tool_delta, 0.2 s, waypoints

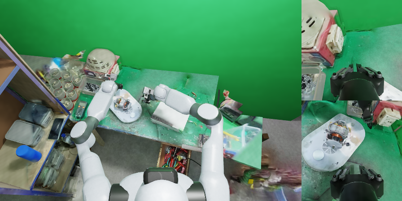R -43 1218 676, -42 84 33, 19 -28 94, 30. L -222 1224 802, 9 79 61, 97 6 -22, 11. Camera 1282, 1 88 48, 100 -1 0

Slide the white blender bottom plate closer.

R496501504501500498499 L501499504500498500499
